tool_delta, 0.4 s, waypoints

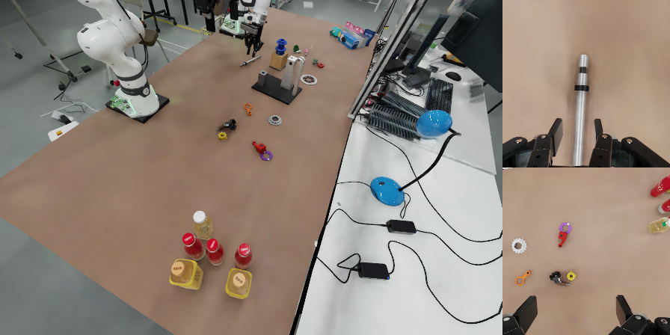R -57 236 598, 5 100 -5, -54 -1 -84, 90. L 42 710 1392, -19 96 -21, -78 -1 63, 40. Camera 767, 5 83 56, 100 -6 0

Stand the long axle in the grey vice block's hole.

L505497501501500499500
